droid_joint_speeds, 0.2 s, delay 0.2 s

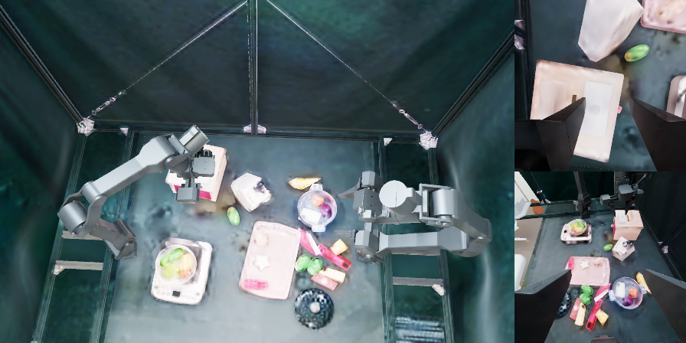R joints 2 42 86 -83 2 2, 23 -239 345, 12 76 -64, 99 -17 -1, 86. L joints 33 83 73 -65 8 43, 182 138 157, 7 -28 -96, -100 3 -8, 52. Camera -272 -47 1349, 37 1 -93, 2 -100 -1

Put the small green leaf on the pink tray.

[0.00, 0.00, 0.00, 0.00, 0.00, 0.00, 0.00, -0.71, 0.00, -0.16, 0.25, -0.56, -1.88, 0.38]
